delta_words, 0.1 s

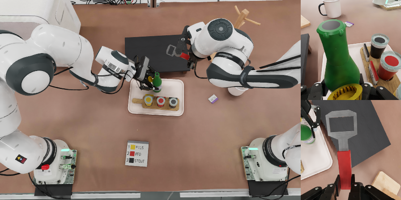R 181 799 510, -4 93 35, 35 -32 88, 22. L 25 971 459, 77 61 -18, -24 0 -97, 53. Camera 1037, -1 94 35, 100 2 0

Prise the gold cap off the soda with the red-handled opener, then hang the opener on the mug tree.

R right 27 up 1 away 12 tipaway 7 cw 12 tipleft 4 close 22 L left 2 down 2 near 1 tipaway 0 open 29
